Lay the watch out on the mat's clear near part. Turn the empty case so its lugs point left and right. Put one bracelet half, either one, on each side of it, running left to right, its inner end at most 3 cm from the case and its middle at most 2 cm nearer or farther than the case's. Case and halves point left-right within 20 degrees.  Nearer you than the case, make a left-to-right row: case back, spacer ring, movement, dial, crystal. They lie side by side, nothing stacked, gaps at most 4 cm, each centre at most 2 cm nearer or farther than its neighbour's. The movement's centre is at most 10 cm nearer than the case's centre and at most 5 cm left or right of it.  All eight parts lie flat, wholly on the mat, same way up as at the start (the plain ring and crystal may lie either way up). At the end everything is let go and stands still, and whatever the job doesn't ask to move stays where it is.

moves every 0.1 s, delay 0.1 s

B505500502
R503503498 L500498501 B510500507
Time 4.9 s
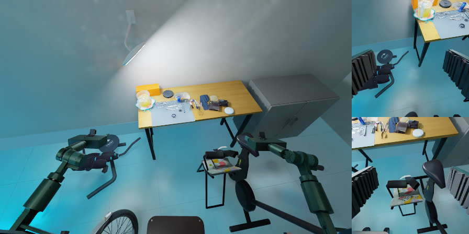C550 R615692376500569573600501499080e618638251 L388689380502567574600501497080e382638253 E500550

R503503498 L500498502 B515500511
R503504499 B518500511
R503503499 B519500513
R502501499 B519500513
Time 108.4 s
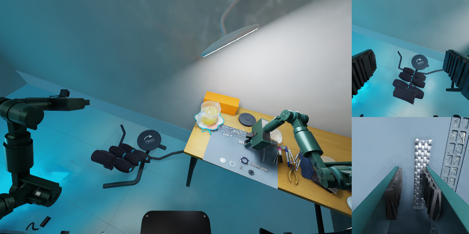C550 R610706368478597507531500595029e630629294 L391626378502567574600500497080e381634287 E500550

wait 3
R500499502
R500499504
R500500505
R501500505
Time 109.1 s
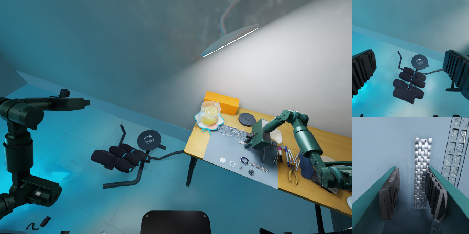C550 R610706368478597507531501595029e630628294 L391626378502567574600500497080e381634287 E500550

R501499504
R500499502
hold
hold
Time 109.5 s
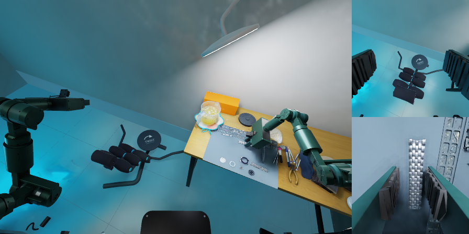C550 R611706370478597507532500595029e630627295 L391626378502567574600500497080e381634287 E500550

hold
R499501501
R498502502
R498503503
R498503503
R498502502
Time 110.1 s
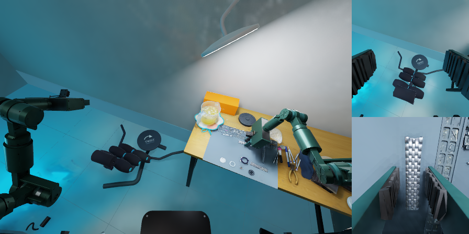C550 R611707371478597507532500595029e630627296 L391626378502567574600500497080e381634287 E500550

hold
hold
hold
hold
R499500500500500500481
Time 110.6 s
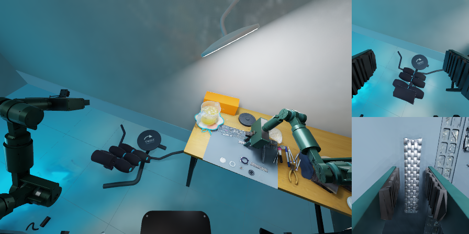C550 R611708371478597507532500595029e629627297 L391626378502567574600500497080e381634287 E500550

R499500500500500500481
R500499500500500500489
R500499500500500500493
R500500500500500500493
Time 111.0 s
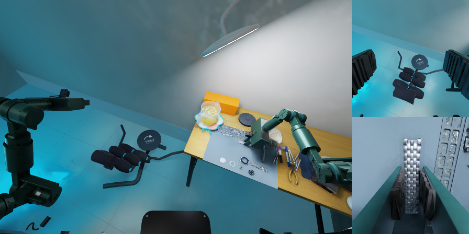C550 R611708371478597507532500595017e629627297 L391626378502567574600500497080e381634287 E500550

R500500500500500500493
R500493501
R500487501
R500485500
R500486500
R500486500
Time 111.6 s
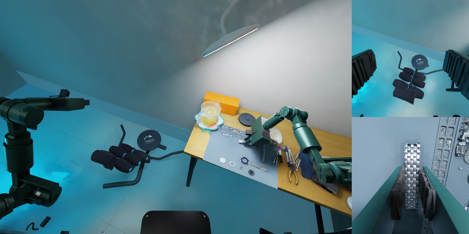C550 R610703371478597507531500595017e630627297 L391626378502567574600500497080e381634287 E500550

R500488500
R500494500
hold
hold
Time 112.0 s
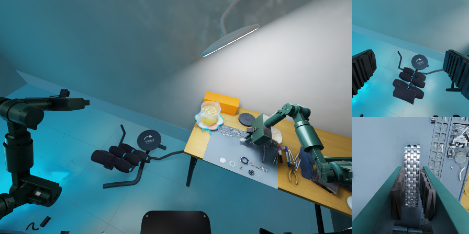C550 R610699371478597507531500595017e630627297 L391626378502567574600500497080e381634287 E500550

hold
R493500497500501500490e496502497
R475501487499503499490e487510489
R456501475499506499490e477518479
R445498466499508500490e471522471
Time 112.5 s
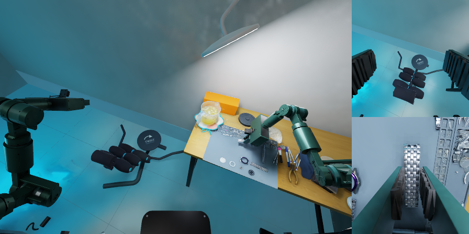C550 R604699368479598508535500594017e627629293 L391626378502567574600500497080e381634287 E500550

R446494464500509500490e470520468
R454491469501508501490e474516471
R471493479501506501490e483509481
R489497491e493503492
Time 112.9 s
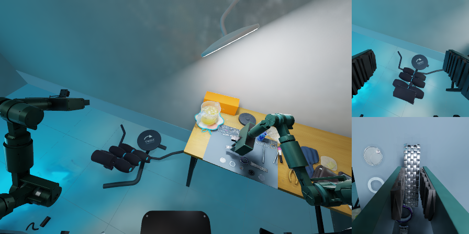C550 R583696355479597511546500589017e617637282 L391626378502567574600500497080e381634287 E500550

R498500498
hold
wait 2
R500511501e499500499
R500532501e496502495
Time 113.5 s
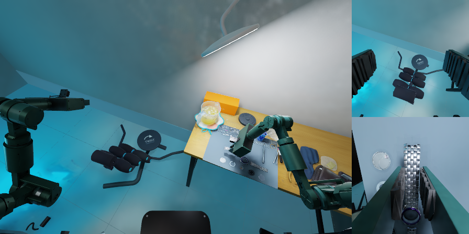C550 R582697354480597512548500588017e615638280 L391626378502567574600500497080e381634287 E500550

R501537499e495502494
R500519498e497501497
R499503500
hold
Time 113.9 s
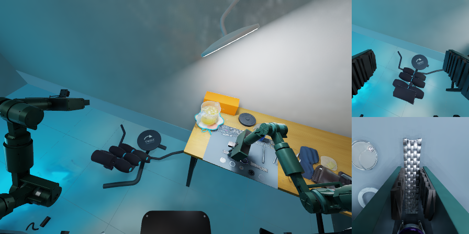C550 R582708353480597511549500587017e614639278 L391626378502567574600500497080e381634287 E500550

hold
hold
hold
R500500500500500500524
R500499500500499500524
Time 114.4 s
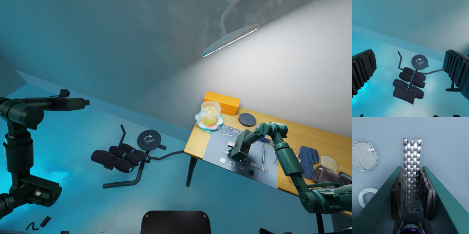C550 R582708353480597511549500587020e614638278 L391626378502567574600500497080e381634287 E500550

R500493500500499500516
R500488500500500500505
R500489500
R500495500
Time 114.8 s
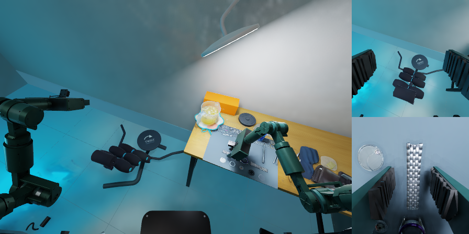C550 R581705353480597511547500588040e614638278 L391626378502567574600500497080e381634287 E500550

hold
hold
hold
R505498501500501500500e505499500
R518494504503503501500e520499497
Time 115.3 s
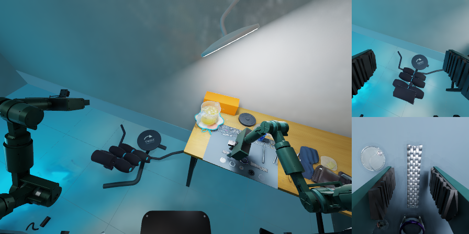C550 R582704353480597511548500588040e618638278 L391626378502567574600500497080e381634287 E500550

R533487507506505501500e539498492
R544480506507506501500e555493489
R546471503508505502500e567486487
R543464496508503503500e573478486
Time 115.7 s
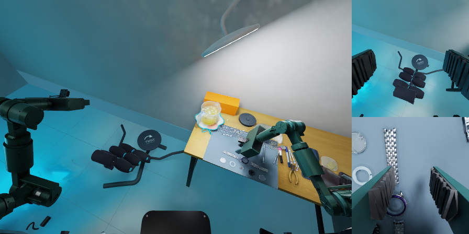C550 R598695356478595523555493583040e636634275 L391626378502567574600500497080e381634287 E500550

R533460486506500503500e574469486
R520460476503497504500e570461490
R509463467499495504500e562456493
R501469460496494503500e551455497
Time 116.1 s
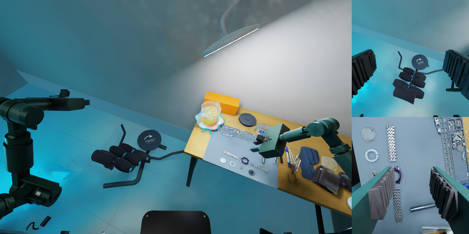C550 R606680348472592527555492583040e661623270 L391626378502567574600500497080e381634287 E500550

R496476459495493503500e540459500
R496483465495494502500e528467501
R498490477496496500500e515480502
R499496491e506492501
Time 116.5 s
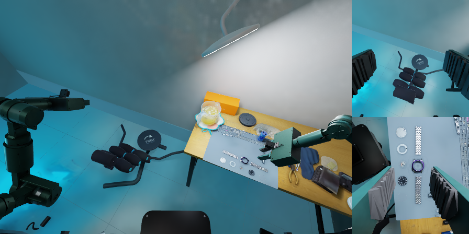C550 R605671334466592519548500588040e677609269 L391626378502567574600500497080e381634287 E500550

hold
hold
hold
hold
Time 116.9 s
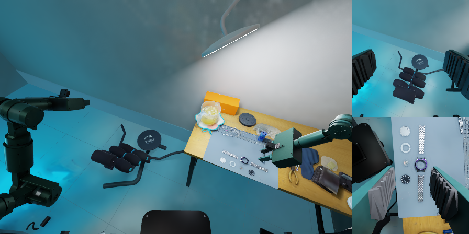C550 R605670332467593517547501588040e678607270 L391626378502567574600500497080e381634287 E500550

hold
hold
hold
hold
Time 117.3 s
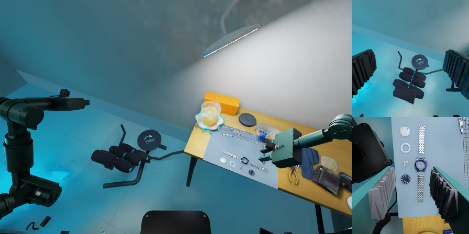C550 R605670332467593517547501588040e678607270 L391626378502567574600500497080e381634287 E500550

hold
hold
hold
hold
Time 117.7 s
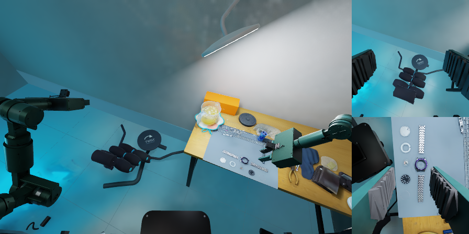C550 R605670332467593517547501588040e678607270 L391626378502567574600500497080e381634287 E500550

hold
hold
hold
hold
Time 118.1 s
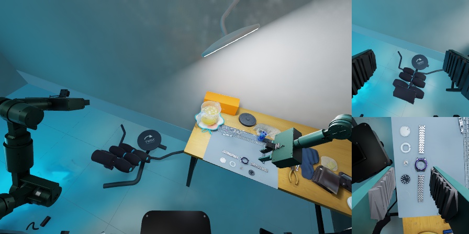C550 R605670332467593517547501588040e678607270 L391626378502567574600500497080e381634287 E500550

done
